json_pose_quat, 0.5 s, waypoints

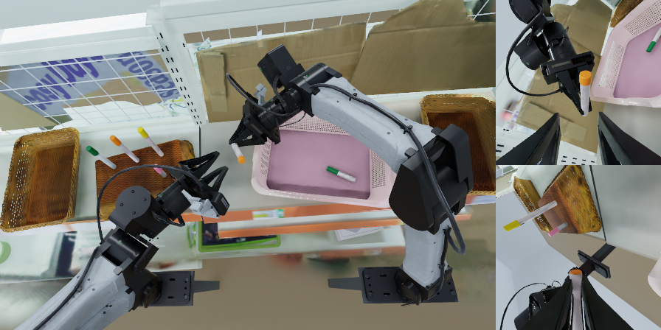R 312 77 178, -25 79 -56, -28 -61 -74, 11. L 241 112 213, 69 -71 -10, -43 -31 -85, 40. Camera 10 11 760, 38 6 -92, -2 -100 -7
{"right": {"position": [0.312, 0.077, 0.178], "rotation": [0.436, -0.879, 0.074, 0.177], "gripper": 0.011}, "left": {"position": [0.241, 0.112, 0.213], "rotation": [0.073, -0.456, 0.585, -0.667], "gripper": 0.040}}

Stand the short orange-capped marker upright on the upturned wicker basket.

{"right": {"position": [0.312, 0.084, 0.190], "rotation": [0.449, -0.874, 0.065, 0.176], "gripper": 0.000}, "left": {"position": [0.240, 0.110, 0.218], "rotation": [0.072, -0.448, 0.584, -0.673]}}
